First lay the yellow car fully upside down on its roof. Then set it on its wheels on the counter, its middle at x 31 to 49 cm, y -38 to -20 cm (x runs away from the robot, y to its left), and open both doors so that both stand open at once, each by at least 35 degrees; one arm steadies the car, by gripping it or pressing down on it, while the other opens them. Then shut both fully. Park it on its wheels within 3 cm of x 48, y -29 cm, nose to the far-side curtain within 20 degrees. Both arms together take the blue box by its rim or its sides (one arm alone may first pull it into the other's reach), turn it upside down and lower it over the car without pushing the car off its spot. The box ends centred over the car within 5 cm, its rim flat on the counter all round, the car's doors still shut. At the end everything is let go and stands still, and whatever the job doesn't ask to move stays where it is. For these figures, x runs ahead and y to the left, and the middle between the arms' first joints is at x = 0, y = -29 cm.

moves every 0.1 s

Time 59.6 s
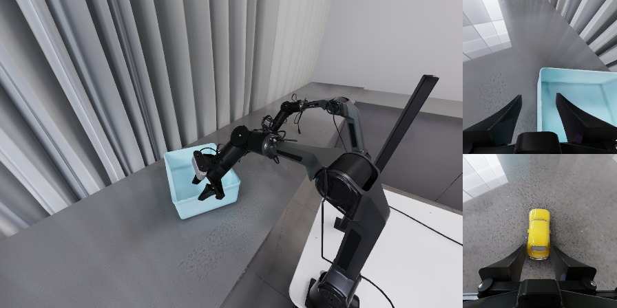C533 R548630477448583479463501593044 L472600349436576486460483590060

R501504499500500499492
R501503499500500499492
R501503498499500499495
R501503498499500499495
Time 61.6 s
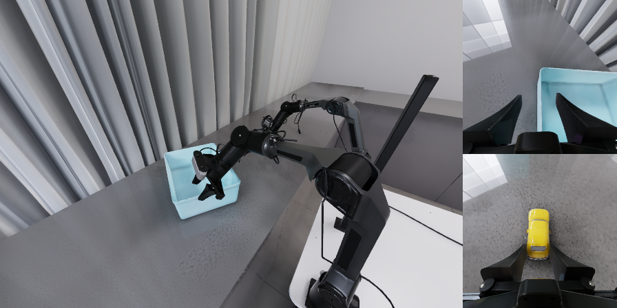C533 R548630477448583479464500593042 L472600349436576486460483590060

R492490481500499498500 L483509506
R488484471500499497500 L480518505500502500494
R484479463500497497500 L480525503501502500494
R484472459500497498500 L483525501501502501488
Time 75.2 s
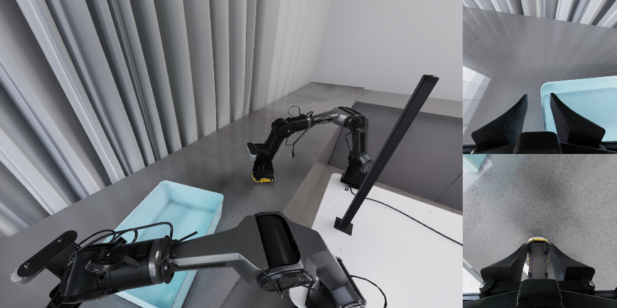C533 R526623394466594495484499599042 L417610294440576524538500593039

R492508498 L510484498501501497500
R495506498 L510484498
R496504498 L509489498
R497504498 L508493498501500497500
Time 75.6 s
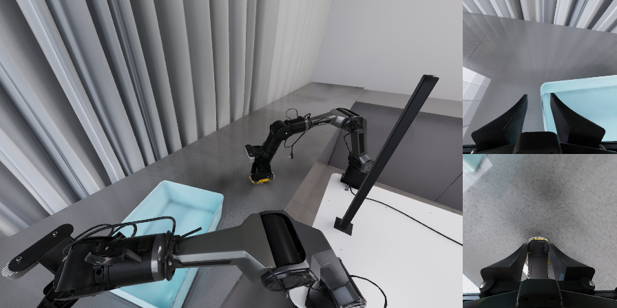C533 R524625393466594495484499599042 L418604293440576525538501592039

R498504499 L508495499501500497500
R499504499 L507494499501500497500
R500504499 L507494498501500497500
R500505499 L507494498501500497500
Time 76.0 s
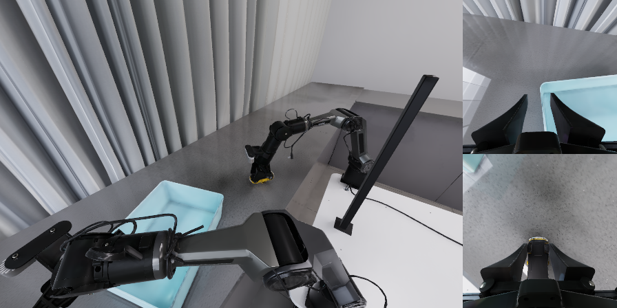C533 R524625393465594495484499599042 L419601293440576525539500592039

R500505499500500500520 L507497499501500497500
R501505499500500500520 L506500499501500497500
R501504499500500500511 L505502499501500497500
R501504499 L504503500501500497500
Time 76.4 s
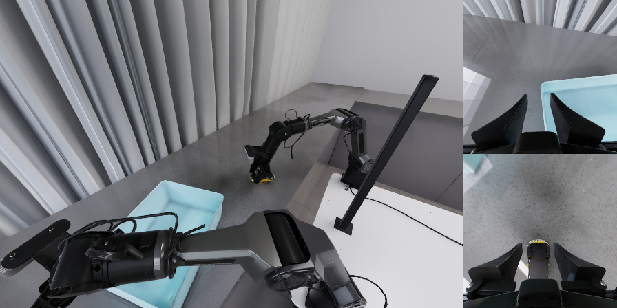C533 R524625393465594495484499599061 L419600293440576525539500592039

R501504499 L504503500501500497500
R501503499 L504503500501500497500
R501501499 L503503500
L502502500
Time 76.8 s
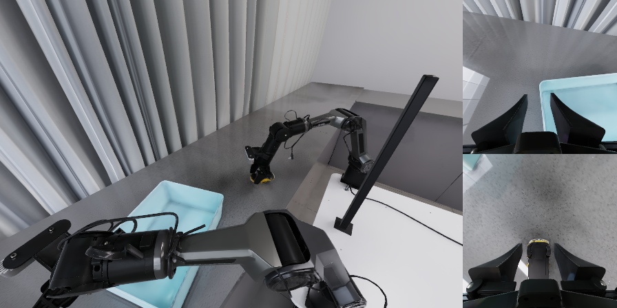C533 R524626393465594495484499599061 L420600293441577526539499592039

L501502500
L500502500
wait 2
R502500501500500500495
R504500503500500500495
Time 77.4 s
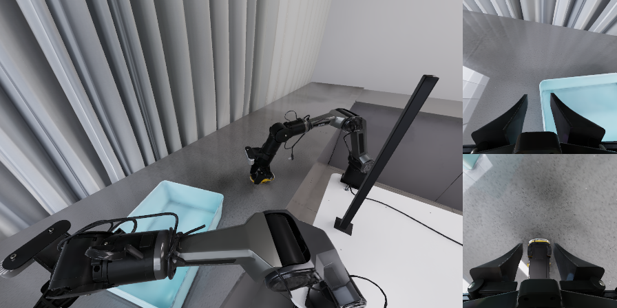C533 R524627393466594495484499599058 L421600293441577526538499592039

R504500503500500500492
R502497502500500501492
R500496502500500501492
R500496502500500501492
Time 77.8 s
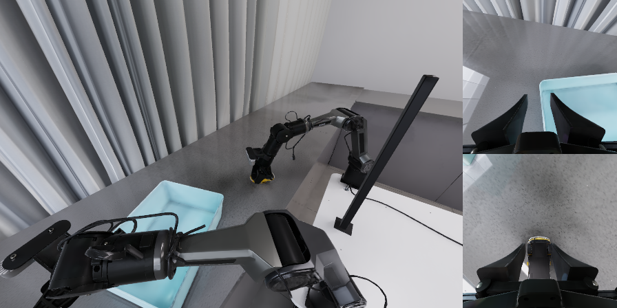C533 R525627393466594495484499599046 L421600293441577526538499592039

R500496502500500501492
R500496502500500501492
R499497502500500501492
R499498502500500501495
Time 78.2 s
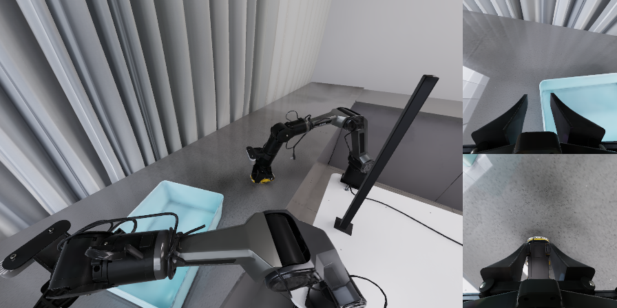C533 R525627393466594495484499599042 L421600293441577526538499592039

R499499502500500500495
R502492502500500500506
R504485502
R512478503
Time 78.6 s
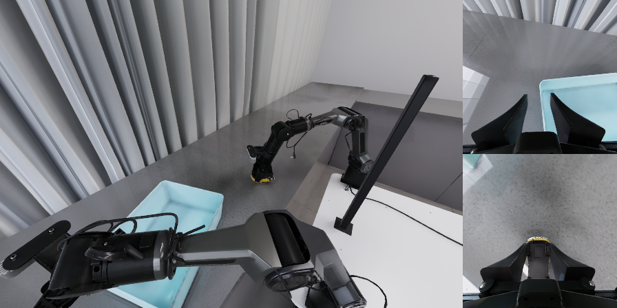C533 R526625394465594495484499599042 L421600293442577526538499592039

R518473503
R522473503
R524479504
R521486504
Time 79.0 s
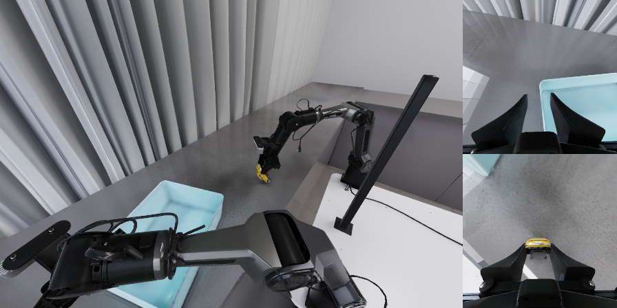C533 R532615395463593495484499599042 L421600293442577526538499592039

R518491503
R513494501
R509496499
R506499499
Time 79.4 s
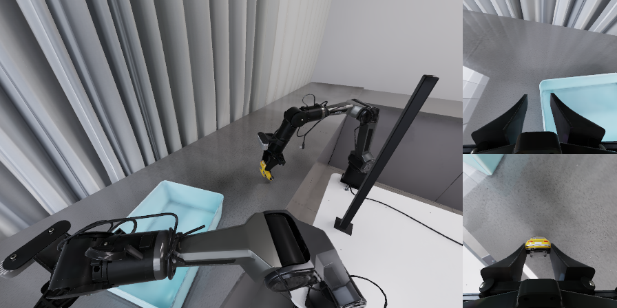C533 R535612395464593495484499599042 L421600293442577526538499592039

R504502499
R503503498
R502503498
R502503498
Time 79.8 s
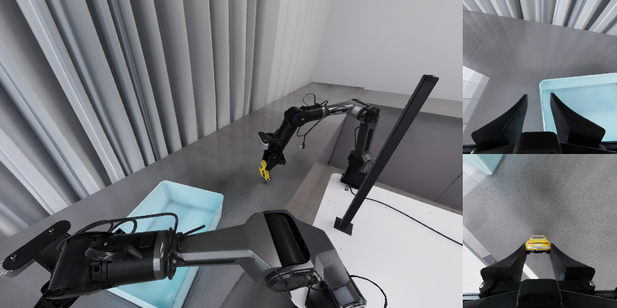C533 R535612395464593495484499599042 L421600293442577526538499592039

R502503498
R502503498
R501502498
R500502499
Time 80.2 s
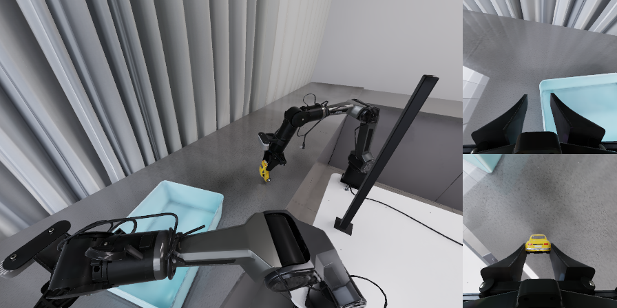C533 R536612395465593495484499599042 L421600293442577526538499592039

hold
hold
hold
hold
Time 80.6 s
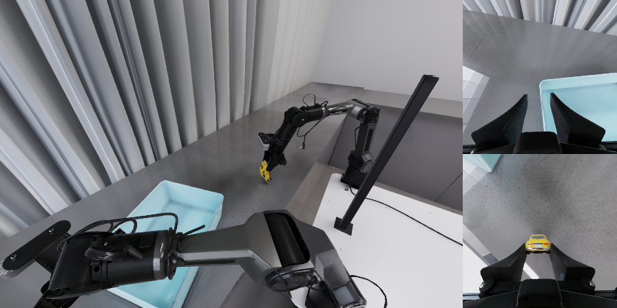C533 R536612395465594495484499599042 L421600293442577526538499592039

hold
hold
hold
hold
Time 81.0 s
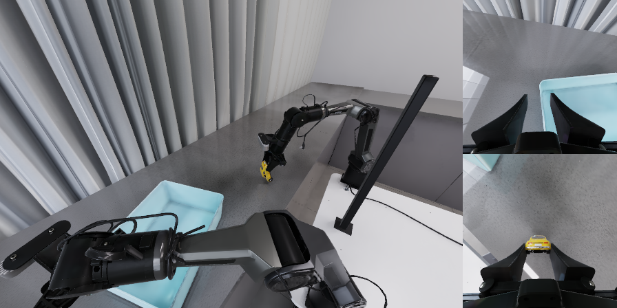C533 R536613395465594495484499599042 L421600293442577526538499592039

hold
hold
hold
hold
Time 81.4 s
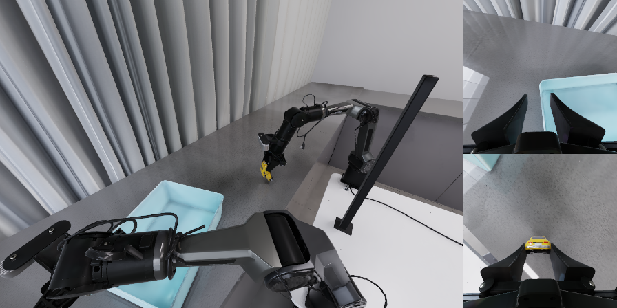C533 R536613395465594495484499599042 L421600293442577526538499592039

hold
hold
hold
hold
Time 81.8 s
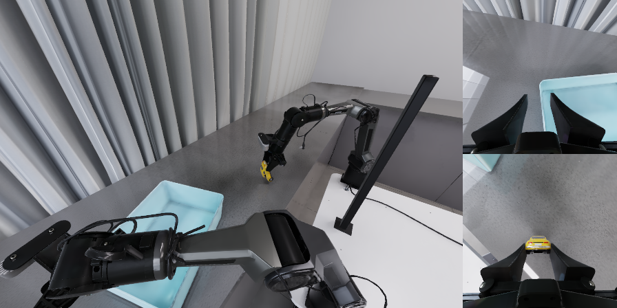C533 R536612395465594495484499599042 L421600293442577526538499592039

hold
hold
hold
hold
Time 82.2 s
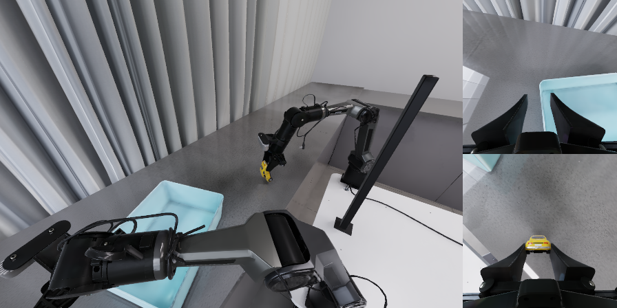C533 R536612395465594495484499599042 L421600293442577526538499592039

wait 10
R500505500
R500511500
R502513501 L501494513501501500500
R503515501 L503488527503503501500
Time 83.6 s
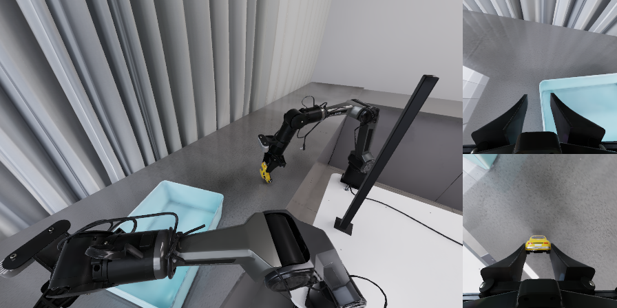C533 R536614395465593495484499599042 L420600294442577526538498592039

R506512501 L506487539504504500500
R510512502 L509487545504505499500
R515512503 L512488548505504498500
R518513503 L515491547505504497500
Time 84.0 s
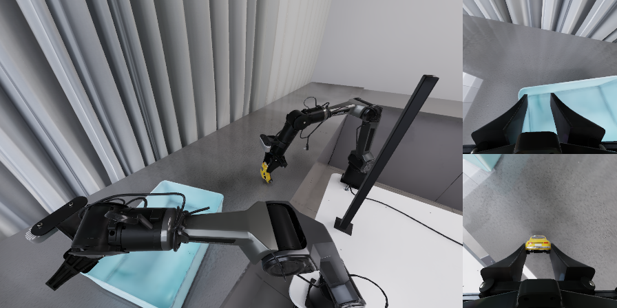C533 R537614395462592494484499599042 L422597307444577531542494590039

R516513503500500496500 L512494533504503497500
R518513503501500496500 L514497532504503497500
R521514504501500496500 L516499535504503496500
R520514504501500496500 L515498532504503497500
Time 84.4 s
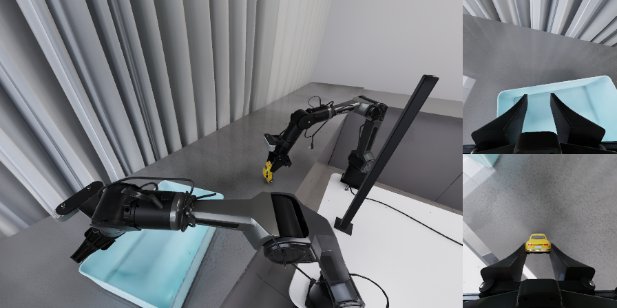C533 R541614396461592494484499599042 L426597317447577535545490589039

R520515504501500496500 L516497536504503497500
R521516504500500496500 L519497538505503496500
R521516504500500496500 L518498536505503496500
R520518504501500496500 L520498538505503496500
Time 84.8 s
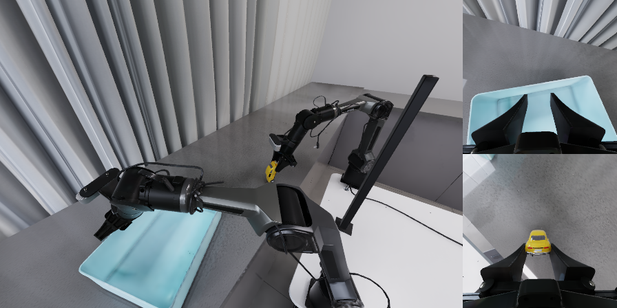C533 R546614397462592494484499599042 L430596327451578539547485587039

R519520504501500496500 L523498539505504495500
R517521504500500496500 L523499538504503495500
R514523503500500497500 L525498539504504495500
R510520503 L528499540504504494500
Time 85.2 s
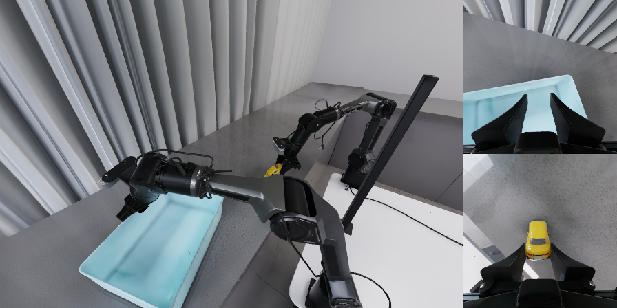C533 R552619398465593495484499599042 L438595340456578544549480585039

R507518502 L529500539504504494500
R502517501500496500500 L531501538504504493500
R497518500500493500500 L533501538504504493500
R494519500500490501500 L534501537504504493500
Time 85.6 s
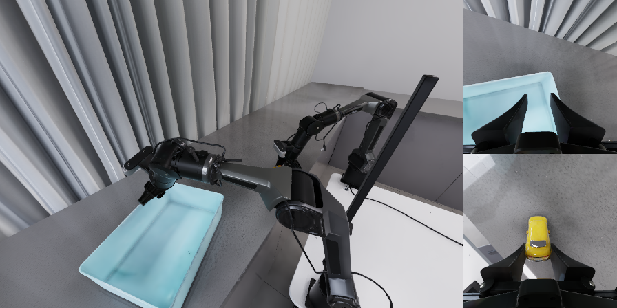C533 R552622398463593494479498598042 L446594352462579548551474582039

R496518499499493500500 L525502526503503494500
R496517499499492500500 L526502525502503494500
R495515498499490500500 L529503526502503493500
R494514497499488500500 L536504531502504492500
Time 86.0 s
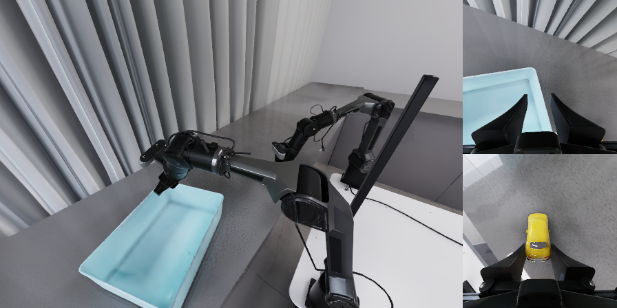C533 R550624398462592490470498595042 L454594360467579551552470580039

R496512497499491500500 L528504523502503494500
R494511497498491501500 L529506522501503494500
R492510496497489502500 L532507523501503493500
R490510496496486503500 L537508527502504492500
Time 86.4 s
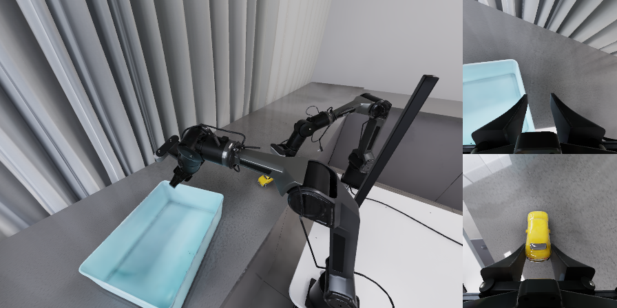C533 R548626398462591484459498591042 L464594368473580553552466578039

R490509495496486504500 L536511524501503492500
R490507495496487504500 L534514520500502492500
R490507495495488504500 L531517517500501492500
R490506495495488504500 L530518516500501492500
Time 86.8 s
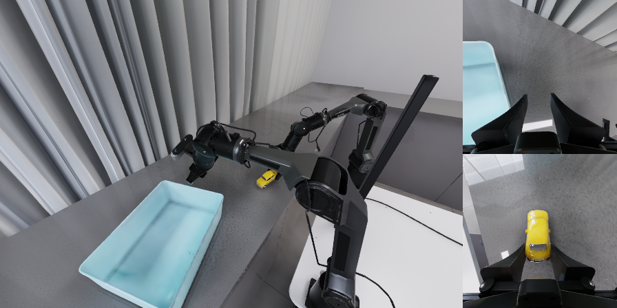C533 R545627398460589477446498584042 L473596373480582554552462577039

R489506495494488504500 L529518515499501492500
R489505494494489504500 L529517514499501492500
R490504494493489504500 L530517513499501493500
R491504494493489504500 L529518512499502493500
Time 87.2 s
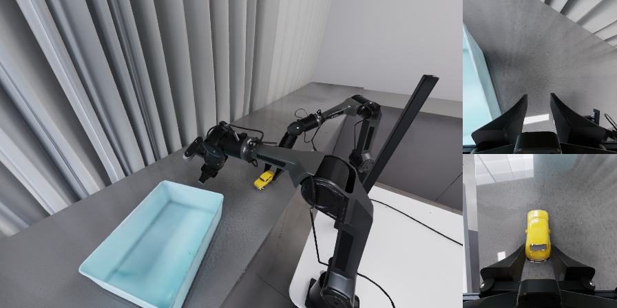C533 R541629397459585467434497575042 L483601378487584553550459577039

R491503494491486504500 L534520512499502492500
R490502493490484504500 L538522513498502491500
R492501492490486503500 L535520511498501492500
R492500490488485503500 L536521510497501491500
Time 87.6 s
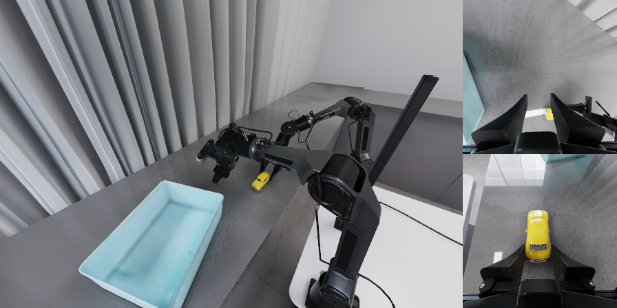C533 R537630398460581457423496564042 L494605381494585552548457576039

R492500489486484503500 L538523509497501491500
R496498489487488502500 L531520506497501492500
R496497488486487502500 L532521505497501492500
R495495487485486502500 L533521504496501492500
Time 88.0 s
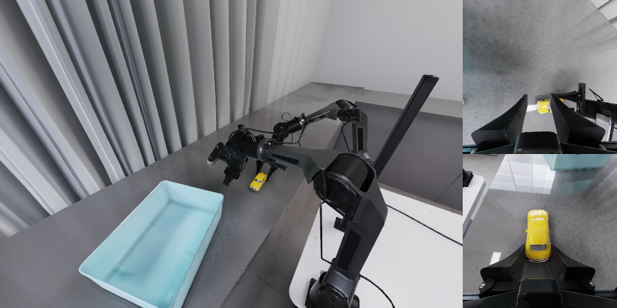C533 R533631398463576446415496552042 L504609383499587550546456577039

R498493488486489502500 L527519503496501493500
R502495489489493500500 L527519502496501493500
R504497489491497499500 L525518500496501494500
R505497489491498498500 L525519499496501494500
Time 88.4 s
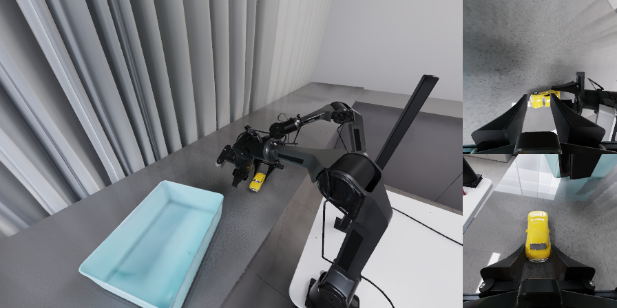C533 R531631398465573441412495547042 L511611384503587548545455578039

R505498489491499497500 L520516499497501495500
R506498489492499497500 L517515499497501495500
R506498489492499497500 L516515499497501495500
R506499489492499497500 L515515498496501495500
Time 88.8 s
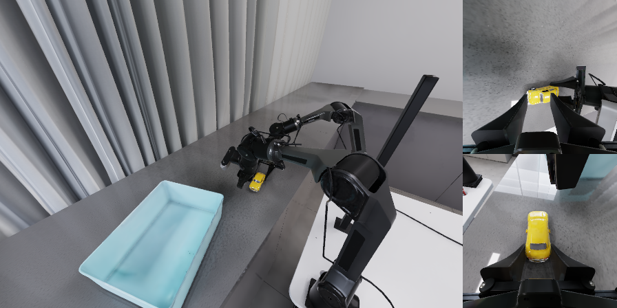C533 R531631397465572440412495547042 L516613384506588547544455578039

R506499489492499497500 L515515498496501495500
R506499490492499497500 L514515498496500496500
R506499492494499498500 L514515497496501496500
R506499494496498498500 L514515497496501496500
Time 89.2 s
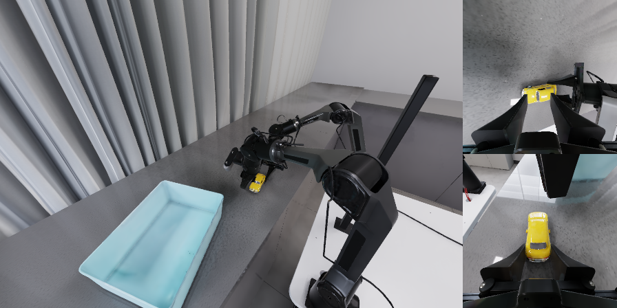C533 R532631396466569437412499547042 L519614385507588547543455578039

R504499496 L511514497496501496500
R503499498 L509513497497501497500
L507513497497501497500
L506512497497501497500
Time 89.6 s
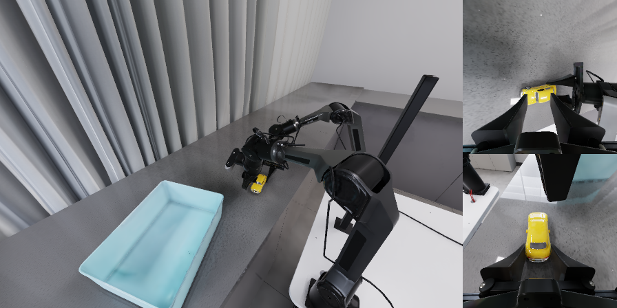C533 R533631395467569435411501546042 L520615385508588546543455578039

L506512497497501497500
L506512497497501497500
L505511497497501497500
L503508498498500498500
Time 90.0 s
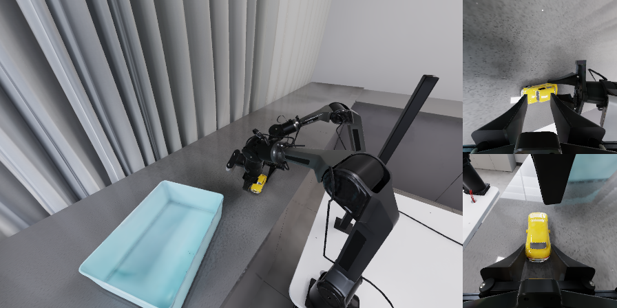C533 R533631395467569435411501546042 L521616384509589545542455579039

L502506499
L501504499
L500503500
hold
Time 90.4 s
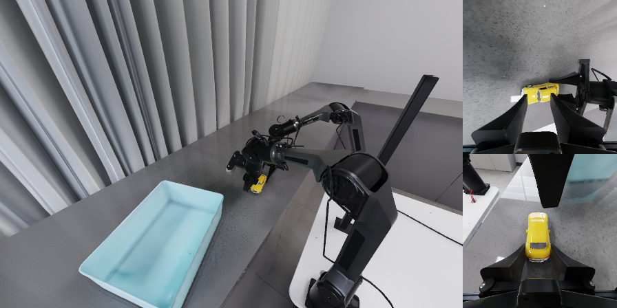C533 R533631395467569435411501546042 L521617384510589544542456579039

hold
hold
hold
R500500500500500500514
R500500500500500500507
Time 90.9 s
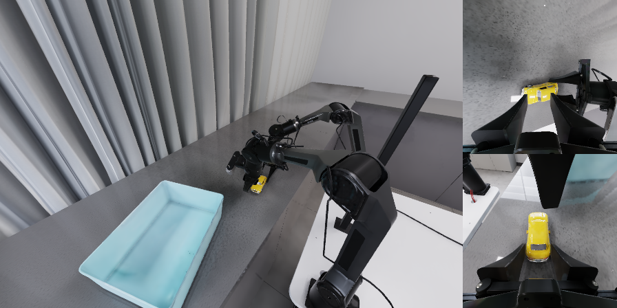C533 R533631395468569435411501546050 L521618384510589544542456579039

hold
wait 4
R499499501
R500499502
R500499502501501500495
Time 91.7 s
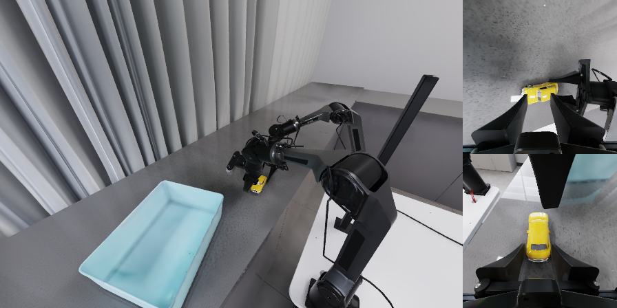C533 R533631395468569435411501546048 L521618384510589544542456579039

R500499502501501500495
R500499501500501500492
R500500501500501500492
R500500501501500500492
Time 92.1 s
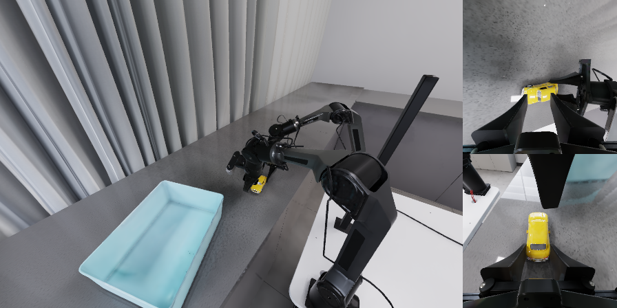C533 R533631395468569435411501546042 L521618384510589544542456579039

R500500501501500500495
R500500501500501500495
R500498501505501504506 L501499503500503501494
R501496500509501509500 L502499505500505502494
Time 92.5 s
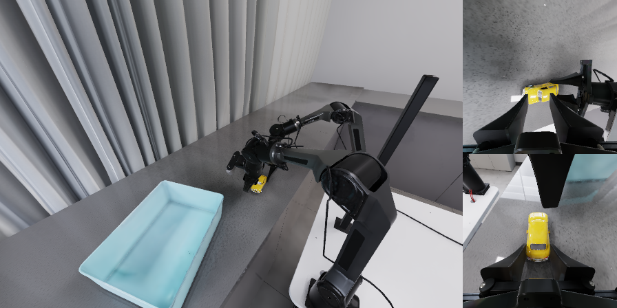C533 R533631396466569437412499547042 L521618384510589544542456579036

R500496499513500512500 L502498507500507503500
R499496499514499514500 L503496509500508504500
R499497498515500514500 L502495510500508504500
R499498498515500514500 L503496509500509504500
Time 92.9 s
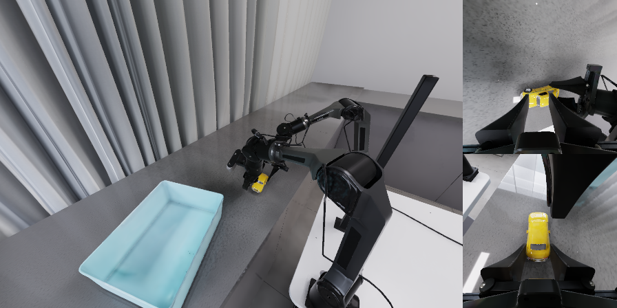C533 R534629396456573447413481546042 L522618387511589544548457576034

R499499498511500510500 L502497505500507503500
R497500499506499506500 L502497502499505502500
R497501498503499503500 L501496501499503502500
R497501499 L501496500499503502500
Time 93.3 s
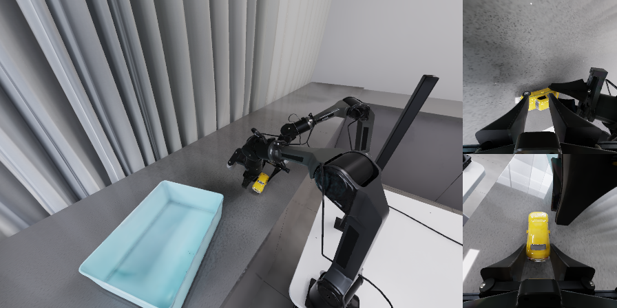C533 R534629395452573451415474545042 L522618388511589543551457575034

R497502499 L501496500
R498502499 L501496500
R497501500 L501497500
R498501500 L501498500
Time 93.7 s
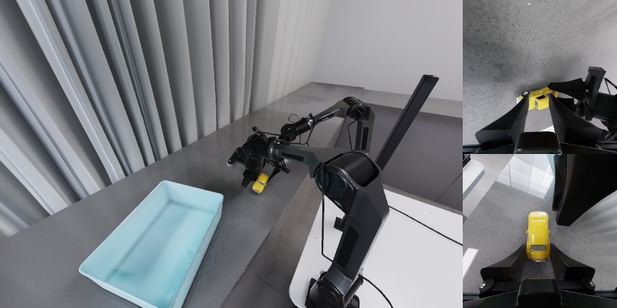C533 R534629395451573452415472544042 L522617388511590543553458574034

hold
hold
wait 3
L498504504501502497495
L497508508502504495495
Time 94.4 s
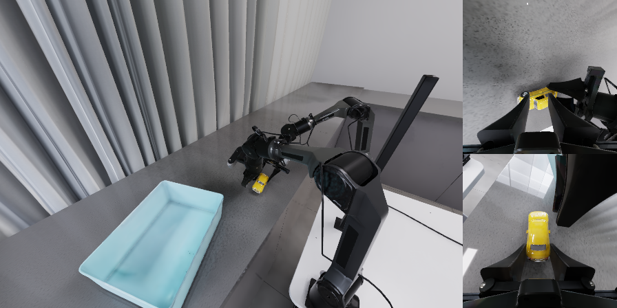C533 R534629395451573452415472544042 L522618389512590542554458573031

L496512511502505492495
L495513512502505491495
L499514510501504492495
L503514508500503493495
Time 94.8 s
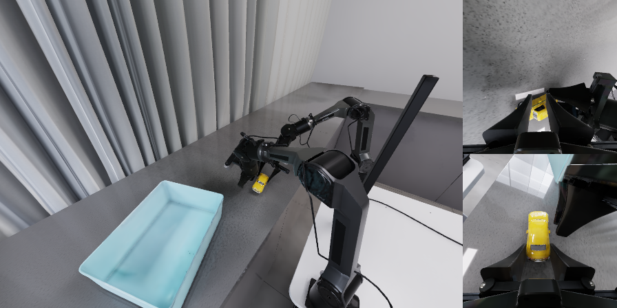C533 R534629395451573452415472544042 L522623392521588542555454569023

L505512506499502494495
L505509505499502495500
L507506501499501496500
L508503499
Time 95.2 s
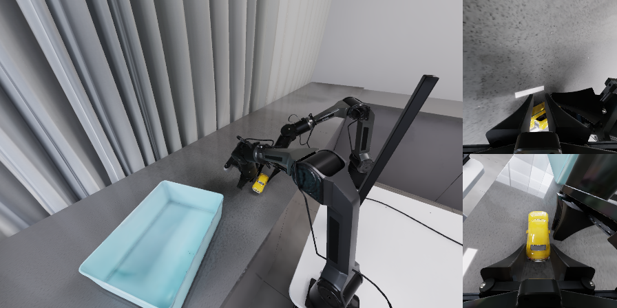C533 R534629395451573452415472544042 L521627394524588540555454569020

L510502498
L513503496
L514503495
L510500497
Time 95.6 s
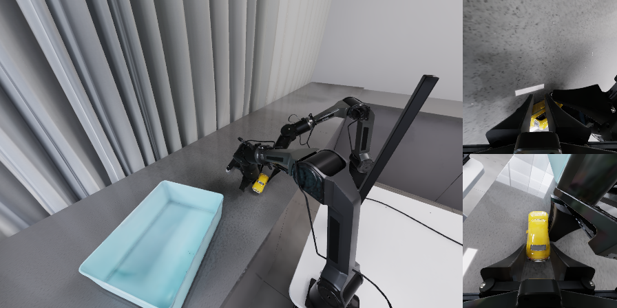C533 R534629395451573452415472544042 L524628393525589539555454570020

L506497499
L506497499502499498495
L507498498501499498495
L506498499501500498495
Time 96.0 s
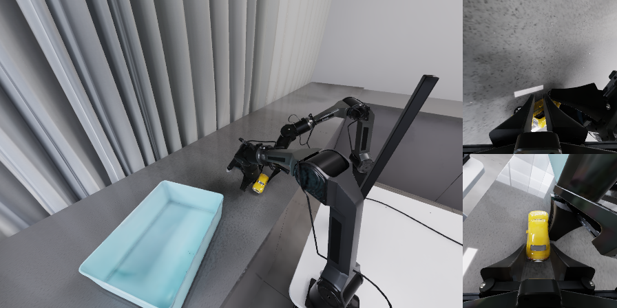C533 R534629395452573452414472543042 L524627393525588541554453569015

L504500499500500498495
L504501499500500499495
L503501499499500499495
L502501499
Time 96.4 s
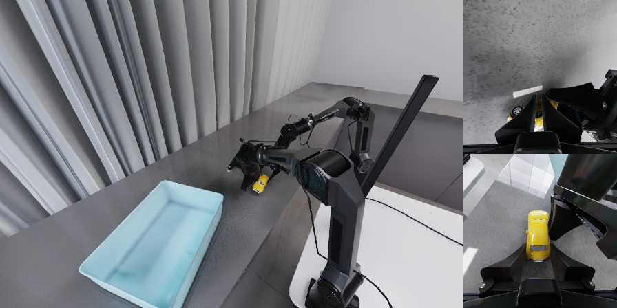C533 R534629395452573452414472543042 L525627393525587542554452569007

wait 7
L498500500
L496499501
L494498502499499499500
L493498502499497499500
